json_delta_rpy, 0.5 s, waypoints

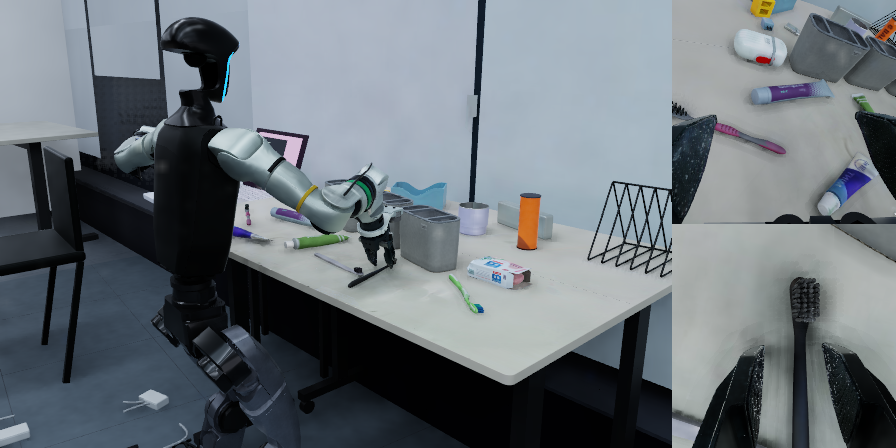R 313 -170 13, 40 15 -90, 32 -95 -1, 34. L 207 397 163, 87 -36 -35, -22 -89 39, 82. Camera -510 -1138 450, 56 78 -27, 81 -59 -1

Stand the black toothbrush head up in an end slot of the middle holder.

{"right": {"position": {"x": -1.3, "y": -3.2, "z": -3.1}, "rotation": {"roll": -0.8, "pitch": -0.2, "yaw": 0.0}, "grip": 0.00}, "left": {"position": {"x": 0.0, "y": 0.0, "z": -0.1}, "rotation": {"roll": 0.0, "pitch": 0.1, "yaw": 0.0}}}
